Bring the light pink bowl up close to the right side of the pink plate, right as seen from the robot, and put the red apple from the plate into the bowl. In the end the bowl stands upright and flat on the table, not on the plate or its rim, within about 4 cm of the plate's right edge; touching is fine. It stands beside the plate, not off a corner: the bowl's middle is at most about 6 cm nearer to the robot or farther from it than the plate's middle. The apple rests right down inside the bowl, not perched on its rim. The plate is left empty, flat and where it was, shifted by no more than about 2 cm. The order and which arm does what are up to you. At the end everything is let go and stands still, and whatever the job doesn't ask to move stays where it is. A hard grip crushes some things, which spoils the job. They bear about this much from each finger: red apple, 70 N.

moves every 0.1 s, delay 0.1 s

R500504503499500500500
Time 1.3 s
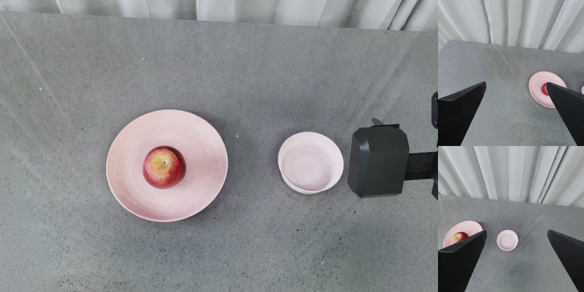C564 R550598307494561579600500507086 L423599296493564577600500509086

R501515512496500501500
R502532523491499502500
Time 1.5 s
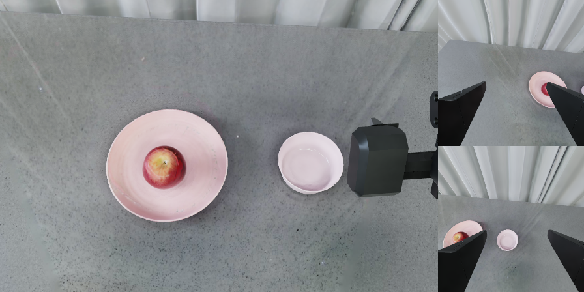C564 R550599308494562578600500507086 L423599296493564577600500509086

R504548531487499503500
R504562534485498504500
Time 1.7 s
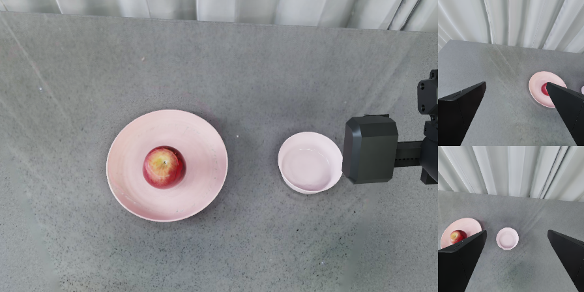C564 R551607314493568573600502507086 L423599296493564577600500509086

R507573533483499505500
R508582529482499506500
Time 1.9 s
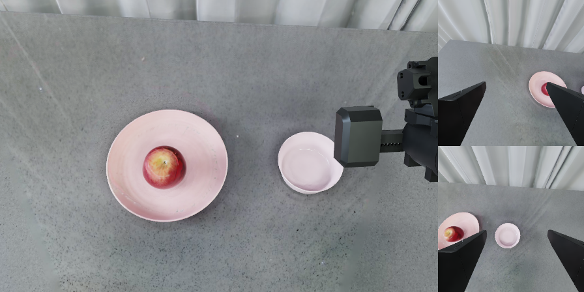C564 R552620321491575565600506508086 L423599296493564577600500509086

R509586521482500507500
R509584514483500507500
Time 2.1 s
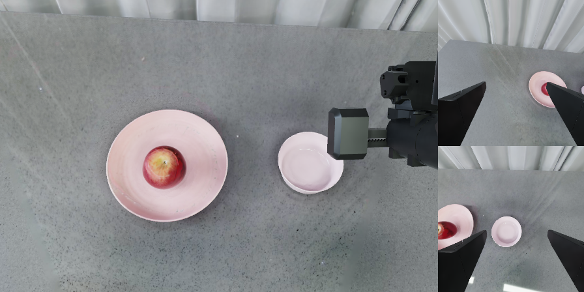C564 R554637326487583555599511507086 L423599296493564577600500509086

R508578506484500507500
R507567501487500507500
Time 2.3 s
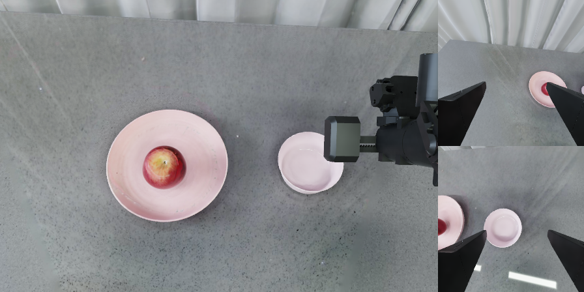C564 R556654328483588544599516505086 L423599296493564577600500509086

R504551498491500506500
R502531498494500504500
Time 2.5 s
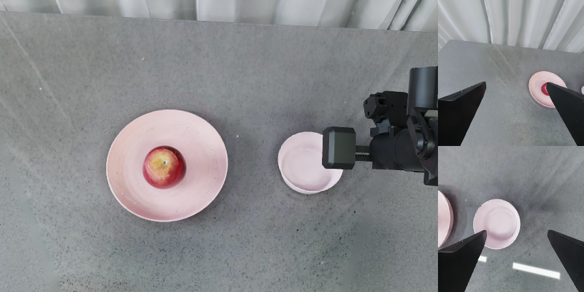C564 R557667328479591537598521503086 L423599296493564577600500509086

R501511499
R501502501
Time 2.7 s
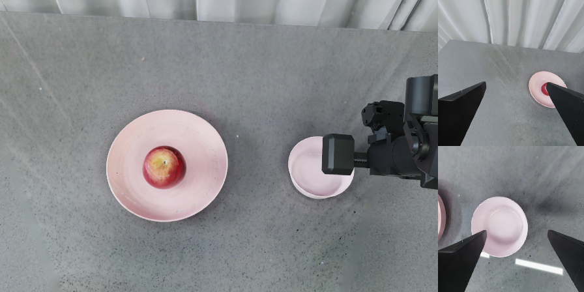C564 R557672327477591533597523503086 L423599296493564577600500509086

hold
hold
